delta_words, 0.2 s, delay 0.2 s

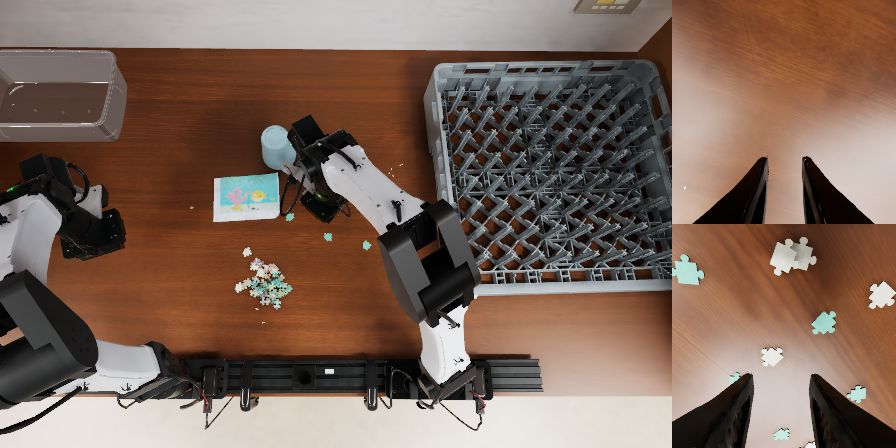R -3 837 304, -1 100 2, 67 -1 75, 37. L -423 814 214, -1 100 0, 94 1 34, 23. Camera 885, 1 95 30, 100 -1 0

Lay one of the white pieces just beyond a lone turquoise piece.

R right 5 down 11 near 7 tipright 1 close 1 L open 1
